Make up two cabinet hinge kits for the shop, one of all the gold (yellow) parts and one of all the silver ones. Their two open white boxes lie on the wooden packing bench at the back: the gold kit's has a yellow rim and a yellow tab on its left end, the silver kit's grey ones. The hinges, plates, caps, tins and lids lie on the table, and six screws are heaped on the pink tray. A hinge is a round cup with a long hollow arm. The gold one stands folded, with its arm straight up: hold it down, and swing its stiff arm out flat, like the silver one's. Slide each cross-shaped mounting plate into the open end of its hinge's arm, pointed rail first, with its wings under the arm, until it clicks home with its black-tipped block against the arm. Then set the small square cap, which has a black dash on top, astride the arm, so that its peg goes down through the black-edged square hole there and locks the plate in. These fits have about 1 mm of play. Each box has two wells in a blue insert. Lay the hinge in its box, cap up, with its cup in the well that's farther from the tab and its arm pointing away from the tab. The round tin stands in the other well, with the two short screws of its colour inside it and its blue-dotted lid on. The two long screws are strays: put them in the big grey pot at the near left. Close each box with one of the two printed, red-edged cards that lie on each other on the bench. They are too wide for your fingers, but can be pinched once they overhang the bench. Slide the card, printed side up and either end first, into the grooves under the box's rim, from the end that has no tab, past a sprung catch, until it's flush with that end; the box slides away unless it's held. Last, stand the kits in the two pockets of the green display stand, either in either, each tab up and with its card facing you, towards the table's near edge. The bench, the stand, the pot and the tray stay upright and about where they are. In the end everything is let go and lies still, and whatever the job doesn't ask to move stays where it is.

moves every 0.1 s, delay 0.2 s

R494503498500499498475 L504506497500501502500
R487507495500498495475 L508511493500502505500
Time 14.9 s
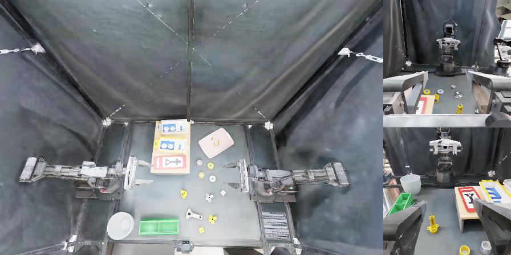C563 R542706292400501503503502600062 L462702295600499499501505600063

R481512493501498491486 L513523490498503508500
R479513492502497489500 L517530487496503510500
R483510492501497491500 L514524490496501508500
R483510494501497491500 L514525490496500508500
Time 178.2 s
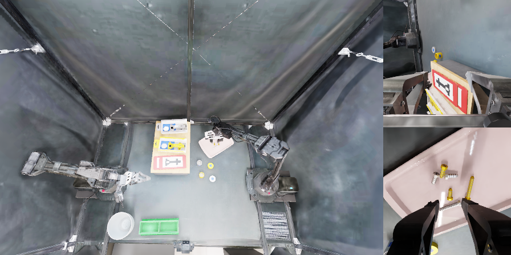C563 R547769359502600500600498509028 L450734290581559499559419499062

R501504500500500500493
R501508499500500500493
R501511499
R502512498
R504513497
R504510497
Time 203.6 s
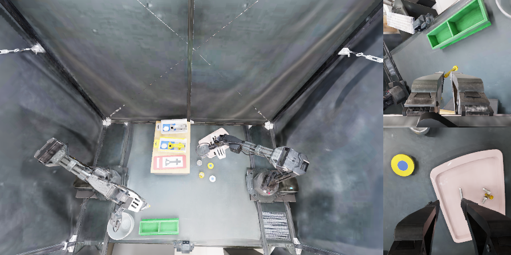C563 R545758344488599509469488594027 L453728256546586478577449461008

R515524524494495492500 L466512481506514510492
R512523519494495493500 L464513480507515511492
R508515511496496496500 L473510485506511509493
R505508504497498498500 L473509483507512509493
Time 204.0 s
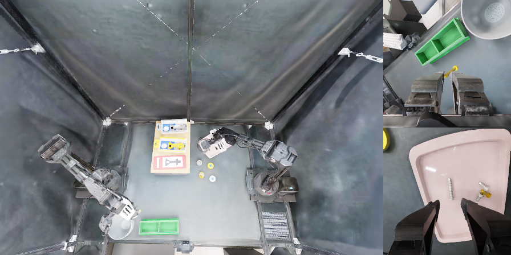C563 R549766354497600502460497592027 L442731250534591477574459447008

R503503499 L471509482509514510493
R502502497 L466510478511517511493
R502501497 L465510478511518511493
R503501498 L466511479512517511493
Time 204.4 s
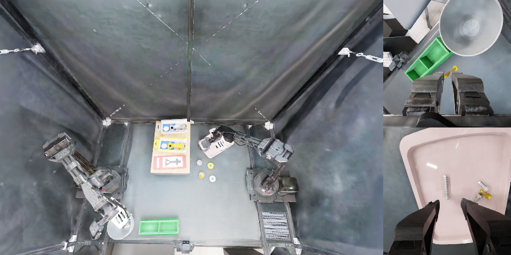C563 R551769356499600500457499590027 L431734245521596480569471433008

R503501498 L467511481513517511493
R502501499 L471514483514515510493
L473517485515514510493
L483527490511509507493
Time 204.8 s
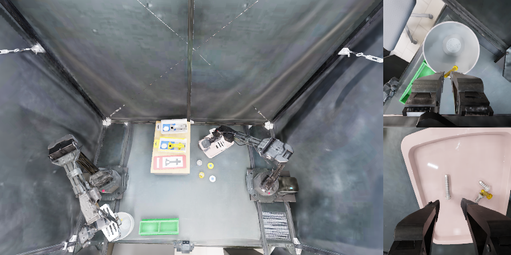C563 R551769356499600499457500590027 L419738238506599491557489418008

L492535495506505504493
L498528499502502502493
L497530502502502502493
L497532503503501501493
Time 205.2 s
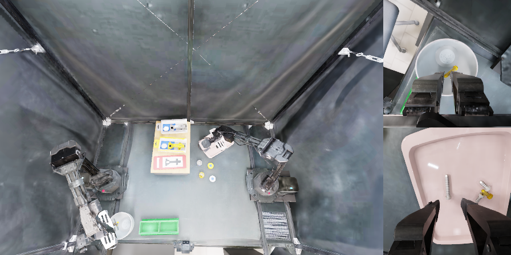C563 R551769356499600499457500590027 L414746234499600500549500413008

L497532503503501501493
L498523504503501501493
L498520504503501501493
L497519504503501502493
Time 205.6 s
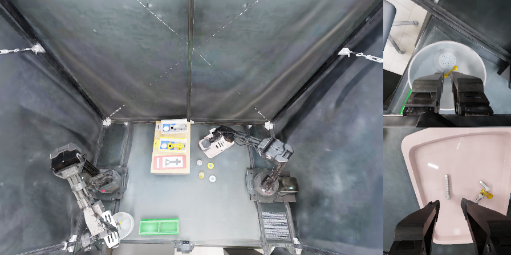C563 R551769356499600499457501591027 L414754234499600500549500413008

L497519505503501502493
L497517504503501501493
L497515504
L498513504
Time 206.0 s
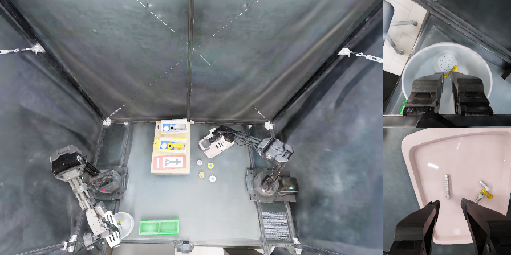C563 R551769356499600499457501591027 L414759234499600500549500413008

L497513505503501501493
L497513505503501502493
L497513505503501502493
L497510505503500501493
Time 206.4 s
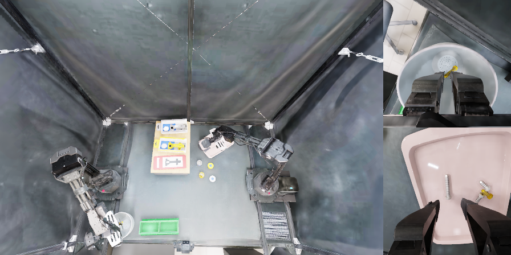C563 R551769356499600499457501591027 L414762234499600500549500413008

L497507505
L497506505
L497505505502501501493
L497505505503501502493
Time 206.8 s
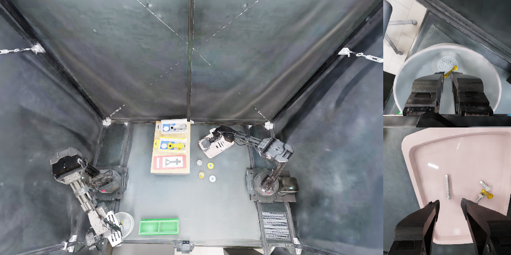C563 R551769356499600499457501590027 L414763234499600500549500413008

L497505505503501502493
L497504504
L499502502
L499501501
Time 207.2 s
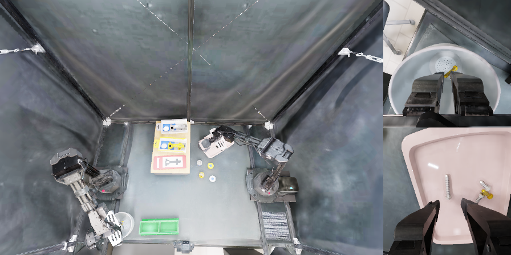C563 R551769356499600499457501590027 L413764235498600501549502413008

L499501501
hold
hold
R500505498500497500494 L500501500500500500514
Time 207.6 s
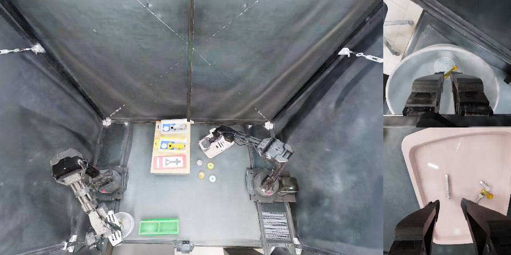C563 R551769356499600499457501590027 L413765235498600502549503413008

R500510497500492501494 L500501500500500500513
R499514497499494501500 L500500500500500500509
R499516498
R500514499 L500485500
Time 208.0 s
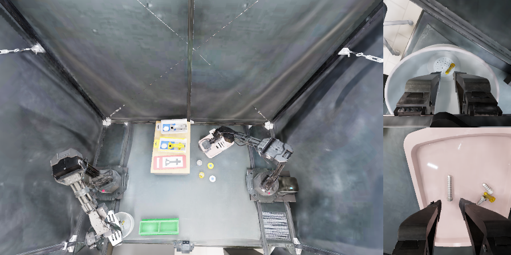C563 R551771355499600499453501588022 L413765235497600502549503413019

R500513499 L500470500
R500508499 L502457497
R500504500 L502453496
R500502500 L502467496
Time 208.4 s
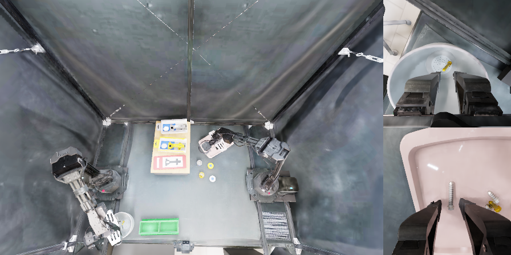C563 R551775355499600498452501587022 L412760237496600504549505413019

R500502499 L502467495
R500502499 L502461495
R500502499500500500478 L506458498496498498525
R500502500500500500478 L510460501494496497525
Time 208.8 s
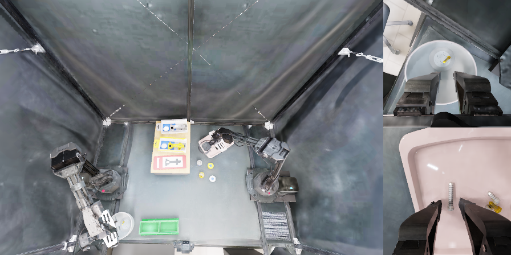C563 R551776355499600498452501587021 L413749236497600504549505413019

R498495495501499500491 L518472506492492495513
R496489491502498501491 L524481509490489493500
R491479482503499504491 L529487512489487492500
R484471475505502507491 L530490515489486492500
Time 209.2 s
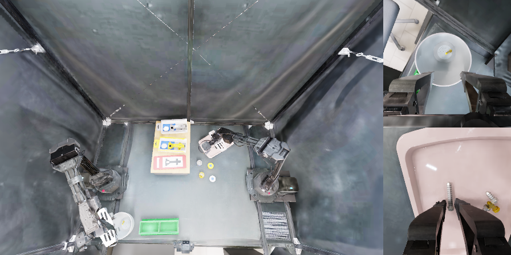C563 R551776355498600499451500587009 L416738238500600499554499416043

R485474480505502507491 L523493512492489493500
R483474479505503507491 L522494512493490494500
R483473476505506508491 L522494511494490494500
R481470473505506510491 L524493513493489493500
